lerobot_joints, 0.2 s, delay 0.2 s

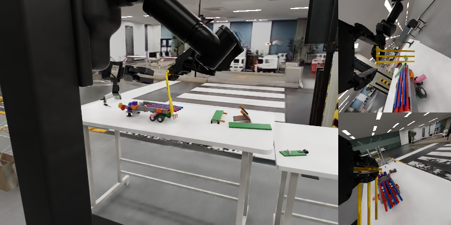R joints -10 -52 19 -105 -153 32 -37, 457 -132 250, 42 76 -50, -42 -33 -85, 12. L joints -34 48 -68 -110 -104 -3 9, 407 -67 248, 37 -91 -16, 75 40 -53, 89. Camera -728 -628 412, 89 37 -27, 39 -92 0
{"right_j1.pos": -10.4, "right_j2.pos": -51.7, "right_j3.pos": 19.3, "right_j4.pos": -104.7, "right_j5.pos": -152.9, "right_j6.pos": 31.6, "right_j7.pos": -36.9, "right_grip.pos": 12, "left_j1.pos": -33.5, "left_j2.pos": 48.2, "left_j3.pos": -68.1, "left_j4.pos": -110.0, "left_j5.pos": -104.4, "left_j6.pos": -2.7, "left_j7.pos": 8.8, "left_grip.pos": 87}

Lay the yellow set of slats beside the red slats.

{"right_j1.pos": -10.9, "right_j2.pos": -49.6, "right_j3.pos": 20.2, "right_j4.pos": -107.0, "right_j5.pos": -154.1, "right_j6.pos": 29.1, "right_j7.pos": -38.5, "right_grip.pos": 0, "left_j1.pos": -33.9, "left_j2.pos": 47.3, "left_j3.pos": -68.2, "left_j4.pos": -109.5, "left_j5.pos": -104.5, "left_j6.pos": -2.9, "left_j7.pos": 8.5, "left_grip.pos": 88}
